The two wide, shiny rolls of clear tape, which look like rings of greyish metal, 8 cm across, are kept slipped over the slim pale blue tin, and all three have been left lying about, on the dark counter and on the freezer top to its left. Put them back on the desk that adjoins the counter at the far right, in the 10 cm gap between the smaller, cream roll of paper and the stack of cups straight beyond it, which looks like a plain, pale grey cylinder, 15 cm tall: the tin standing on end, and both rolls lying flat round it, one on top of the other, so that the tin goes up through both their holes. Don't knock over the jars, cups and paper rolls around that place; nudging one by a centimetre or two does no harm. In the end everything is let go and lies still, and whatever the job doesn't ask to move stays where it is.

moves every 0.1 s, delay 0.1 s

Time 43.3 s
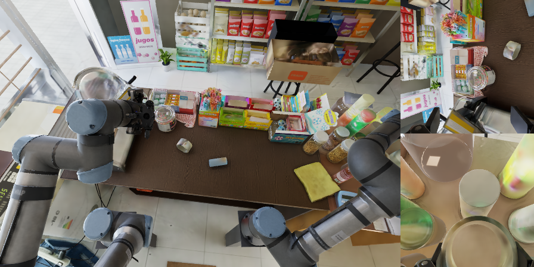C558 R760739394496591540600500510082 L455647364514575564491565425088

hold
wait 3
R500505500
R499511500
R499514500
R499519500
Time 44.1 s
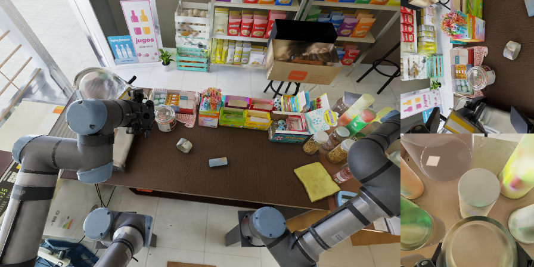C558 R760740394497591541600499510082 L455647364514575564491565425088

R499521500
R499520500
R498521500
R498522500
R498520500
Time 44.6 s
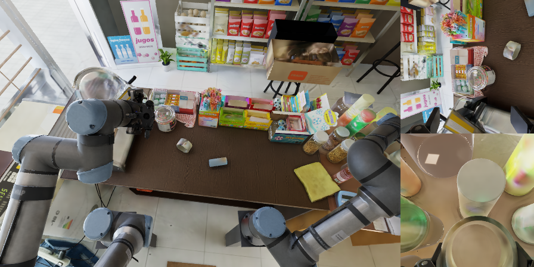C558 R760746394497591541600499510082 L455647364514575564491565425088

R498522500
R498523500
R498520500
R498521500
R498522500
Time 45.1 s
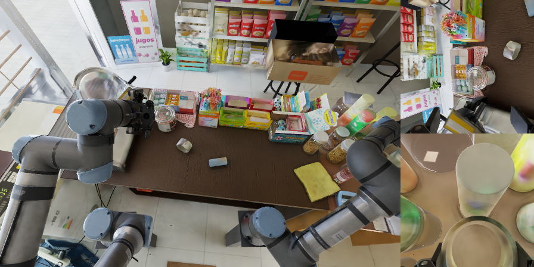C558 R759752394497591541600499510082 L455647364514575564491565425088

R498520500
R499522500
R499523500
R499520500
R499521500
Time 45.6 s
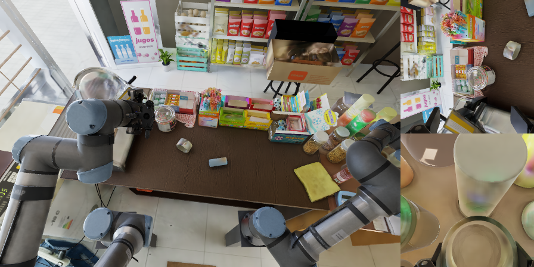C558 R759758394497591541600499510082 L455647364514575564491565425088

R499522500
R499518500
R499517500
R499515500
R499513500
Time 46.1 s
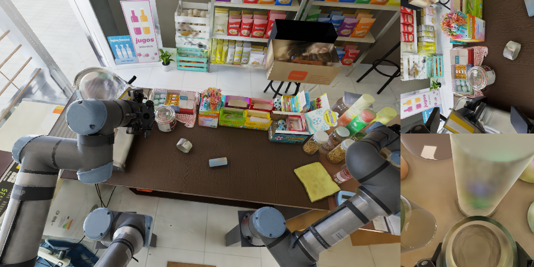C558 R759763394497591541600499510082 L455647364514575564491565425088

R499512500
R499509500
R499508500
R498506500
R498504500
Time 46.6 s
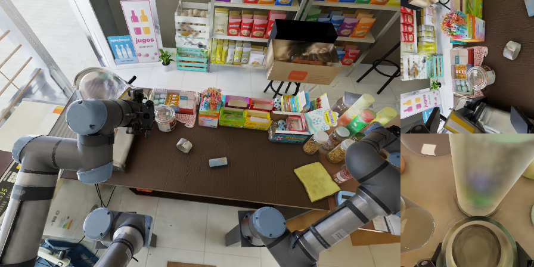C558 R759765394497591541600499510082 L455647364514575564491565425088

R498503500499499501514
R499502500499499501506
R499502501499499501506
R500500501500500500506
R500500501500500500506
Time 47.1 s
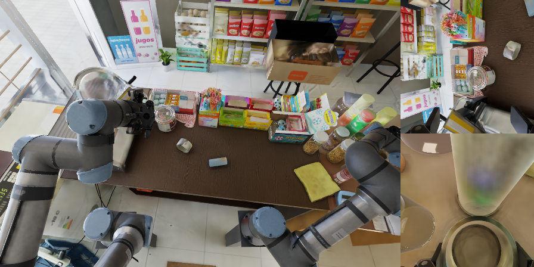C558 R759766394496592540599500510088 L455647364514575564491565425088

hold
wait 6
R499494499
R500488499
R500482499
R500476500
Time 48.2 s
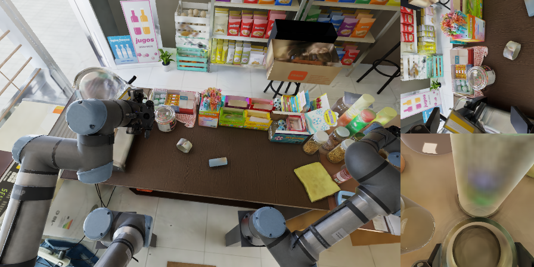C558 R759766394496592540600501510088 L455647364514575564491565425088

R501476500
R501475500
R501474500
R501473500
R501472500
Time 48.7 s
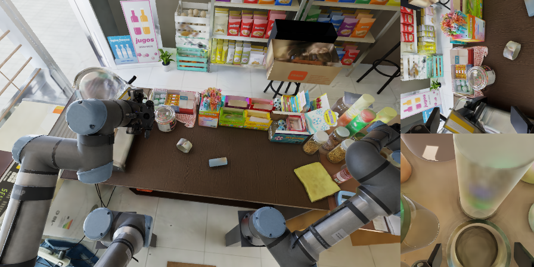C558 R759759394495592540600501510088 L455647364514575564491565425088

R501474501
R501474500
R501473501
R501472500
R501471500
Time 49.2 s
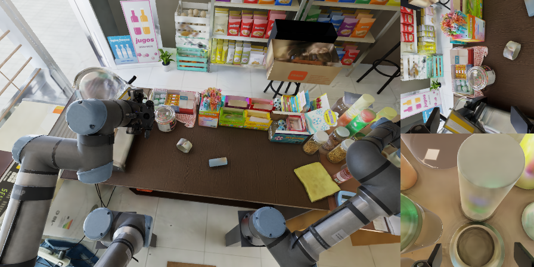C558 R759753394496592540600501510088 L455647364514575564491565425088

R501474500
R501480500
R501486500
R501491500
R501493500
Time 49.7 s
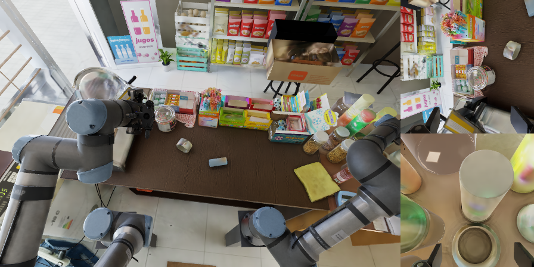C558 R759748394496592540600501510088 L455647364514575564491565425088

R501495500
R501497500
hold
hold
hold
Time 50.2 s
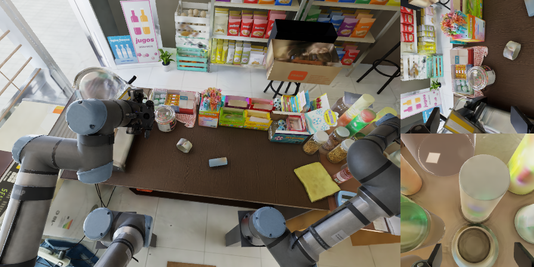C558 R759746394496591540600500510088 L455647364514575564491565425088

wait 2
R497498500
R488490500498502501500
R475478498497505501500
R458464496494508502500
R440451492492511503500
R423440485490514503500
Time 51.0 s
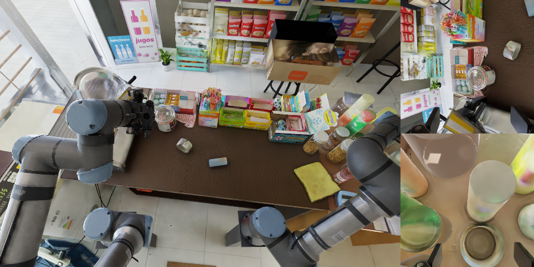C558 R753740393497593538600501506088 L455647364514575564491565425088

R406434476489517503500
R391433465488519502500
R412449470490516502500
R404453460490517501500
R397458450490518500500
